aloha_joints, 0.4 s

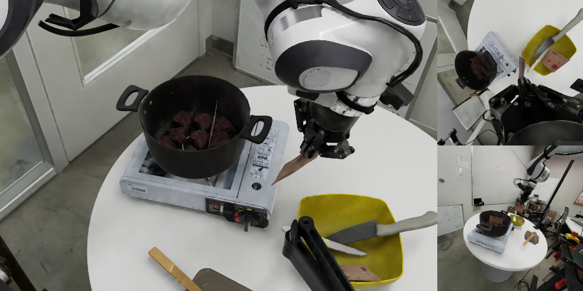R joints 25 39 -50 -99 48 115 152, 636 -136 293, 5 25 -97, -27 -93 -25, 2. Camera 87 -369 941, 53 41 -74, 61 -79 0
[0.437, 0.677, -0.873, -1.734, 0.840, 2.003, 2.650, 0.02]

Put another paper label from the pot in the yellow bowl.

[0.271, 0.823, -0.828, -1.791, 1.121, 2.194, 2.788, 0.00]
